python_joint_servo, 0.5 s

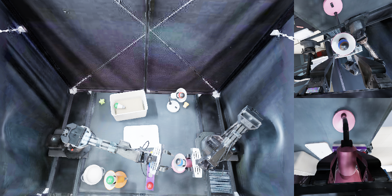R joints 45 -31 45 -19 62 -127, -127 -249 168, 2 38 -92, -100 2 -1, 34. L joints -15 19 -16 18 37 173, -128 -145 277, -3 -79 -61, 95 -21 22, 52. Camera -219 6 1230, 44 -1 -90, 2 -100 3
right.servo_j([0.783, -0.549, 0.778, -0.334, 1.079, -2.216])
right.gripper.move(0.034)
left.servo_j([-0.265, 0.327, -0.275, 0.312, 0.639, 3.028])
left.gripper.move(0.052)

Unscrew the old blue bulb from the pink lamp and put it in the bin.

right.gripper.move(0.000)
left.servo_j([-0.247, 0.457, -0.385, 0.314, 0.604, 3.081])
